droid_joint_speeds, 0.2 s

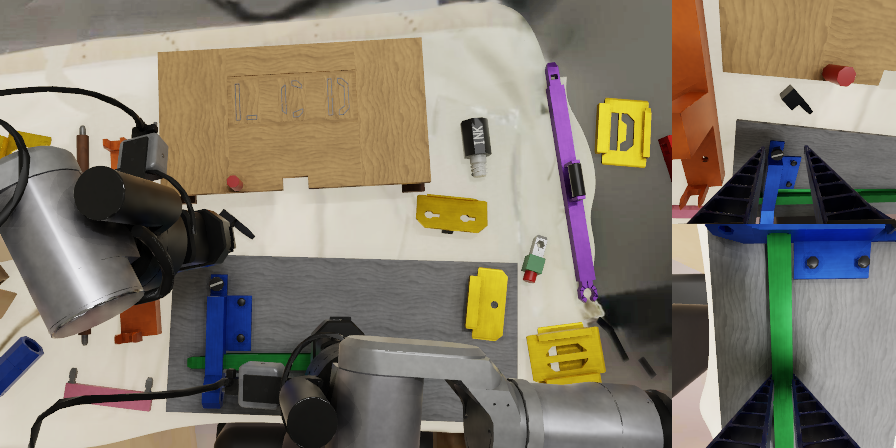R joints -44 -27 68 -114 -40 88 -95, 207 -8 11, 0 19 -98, 100 1 0, 19. L joints -51 53 -57 -104 66 74 19, 341 133 55, 7 -16 -98, 18 -97 17, 41. Camera 304 1 749, 10 -3 -100, 0 -100 3

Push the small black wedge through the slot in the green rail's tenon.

[0.00, 0.00, 0.00, 0.00, 0.00, 0.00, 0.00, 0.86, 0.19, -0.03, 0.20, -0.06, -0.20, 0.00, -0.03, 0.60]
